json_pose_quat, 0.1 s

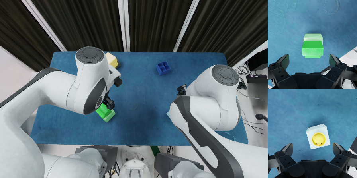R 323 -183 167, 2 1 -100, -87 -49 -2, 85. L 288 198 193, -10 10 -99, -60 -80 -2, 84. Camera 121 26 826, 36 5 -93, 12 -99 -1
{"right": {"position": [0.323, -0.183, 0.167], "rotation": [0.008, -0.862, 0.506, -0.006], "gripper": 0.085}, "left": {"position": [0.288, 0.198, 0.193], "rotation": [0.031, -0.946, 0.318, 0.062], "gripper": 0.084}}

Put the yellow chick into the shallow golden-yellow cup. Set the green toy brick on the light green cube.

{"right": {"position": [0.329, -0.186, 0.178], "rotation": [-0.004, -0.862, 0.506, 0.002]}, "left": {"position": [0.290, 0.202, 0.195], "rotation": [0.026, -0.946, 0.314, 0.074]}}
